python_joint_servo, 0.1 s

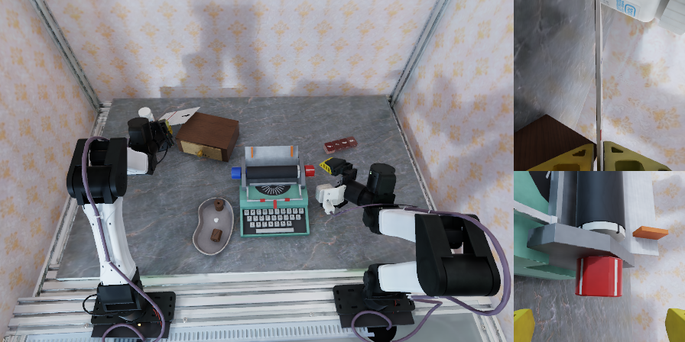R joints -3 76 17 33 -42 -91, 316 -206 115, 69 64 -34, 44 0 90, 74. L joints 4 125 64 41 11 -109, 567 282 76, 92 -17 -34, 38 32 87, 1. Camera -161 14 866, 56 -3 -83, -4 -100 1
right.servo_j([-0.048, 1.328, 0.293, 0.569, -0.726, -1.596])
right.gripper.move(0.074)
left.servo_j([0.067, 2.186, 1.117, 0.721, 0.184, -1.898])
left.gripper.move(0.001)

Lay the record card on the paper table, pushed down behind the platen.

right.gripper.move(0.075)
left.servo_j([0.053, 2.063, 0.986, 0.780, 0.164, -1.834])
left.gripper.move(0.000)
